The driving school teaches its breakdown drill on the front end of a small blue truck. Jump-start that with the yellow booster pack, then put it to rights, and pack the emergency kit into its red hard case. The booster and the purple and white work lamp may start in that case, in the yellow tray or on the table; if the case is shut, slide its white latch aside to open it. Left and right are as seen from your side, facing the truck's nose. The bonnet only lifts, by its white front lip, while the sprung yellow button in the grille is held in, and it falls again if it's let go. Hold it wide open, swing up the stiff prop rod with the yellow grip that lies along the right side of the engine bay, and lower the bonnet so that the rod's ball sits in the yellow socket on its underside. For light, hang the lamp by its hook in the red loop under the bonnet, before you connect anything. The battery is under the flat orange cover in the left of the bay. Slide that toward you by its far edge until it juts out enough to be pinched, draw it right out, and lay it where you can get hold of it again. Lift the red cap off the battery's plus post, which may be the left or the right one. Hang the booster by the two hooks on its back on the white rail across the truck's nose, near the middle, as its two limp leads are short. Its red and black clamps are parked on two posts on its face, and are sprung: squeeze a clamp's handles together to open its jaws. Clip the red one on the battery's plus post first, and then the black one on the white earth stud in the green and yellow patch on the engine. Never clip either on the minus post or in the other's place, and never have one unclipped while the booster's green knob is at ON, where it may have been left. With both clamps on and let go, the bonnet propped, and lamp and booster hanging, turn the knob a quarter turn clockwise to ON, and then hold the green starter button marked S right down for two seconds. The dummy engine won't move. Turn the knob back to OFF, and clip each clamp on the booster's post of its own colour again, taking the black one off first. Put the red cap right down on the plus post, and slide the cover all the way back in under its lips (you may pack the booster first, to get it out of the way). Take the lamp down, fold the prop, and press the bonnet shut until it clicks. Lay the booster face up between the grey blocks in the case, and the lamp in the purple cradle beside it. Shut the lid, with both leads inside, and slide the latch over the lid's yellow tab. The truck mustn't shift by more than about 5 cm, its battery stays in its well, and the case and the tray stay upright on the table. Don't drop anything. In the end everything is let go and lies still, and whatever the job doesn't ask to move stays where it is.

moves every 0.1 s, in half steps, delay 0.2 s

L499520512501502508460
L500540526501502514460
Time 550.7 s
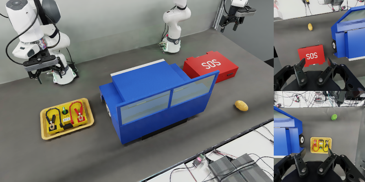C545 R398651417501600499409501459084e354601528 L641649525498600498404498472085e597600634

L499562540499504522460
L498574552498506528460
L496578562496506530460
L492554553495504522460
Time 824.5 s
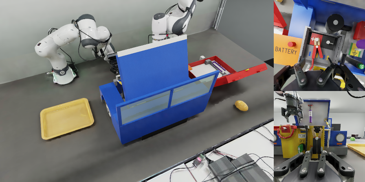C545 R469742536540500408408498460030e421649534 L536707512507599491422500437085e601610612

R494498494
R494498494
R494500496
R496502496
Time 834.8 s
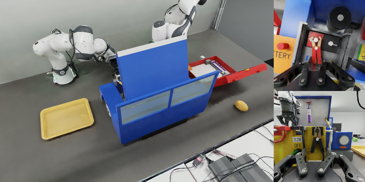C545 R474739525540501408408499460079e417658513 L537719511507599491422500437033e602614607

L502502502500500500470
L500502502500500500470
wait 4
R489498521 L493500511
R481498543 L485500519
R472492562 L482498525
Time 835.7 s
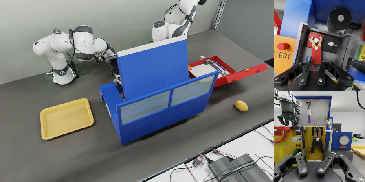C545 R474739525540500408408499460079e417658513 L538719511507599491423500437031e602614607

R467486574504498500500e516550505 L482498527
R466466562508496497500e501538480 L488498523
R461454545514496499500 L491498517
R468460524516496501500 L493498515
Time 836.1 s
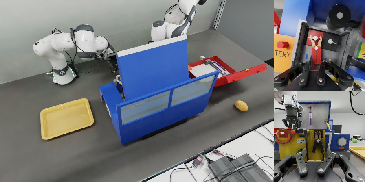C545 R471735532542498409409499458079e418657516 L536719512507599491422500438031e602613607

R470448504518496503500 L495498512
R473436492518494503500e448492415 L495498512
R477420488516492503500e436480410 L495498512
R483436487512492503500 L495498512
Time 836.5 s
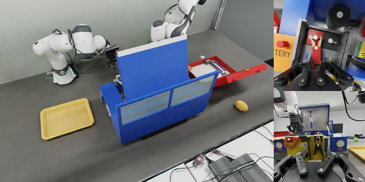C545 R467727538545502411411504455080e416656512 L536719513507599491422500438031e602613608

R495430480514490501462 L495486510
R504424474514486501462 L494476506
R512412469518484501464 L494466504
R514424473512486501479 L498472502
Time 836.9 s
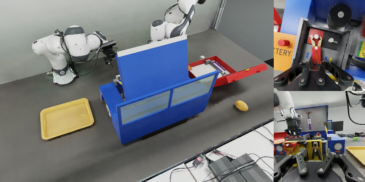C545 R463717536547509412412506454071e408653502 L536718514508599490422500437031e602612609

R519426457512486501493 L504468502
R526432446514484503500 L508462497
R534426436518484505500 L510454495
R528436444514488501500 L511460491
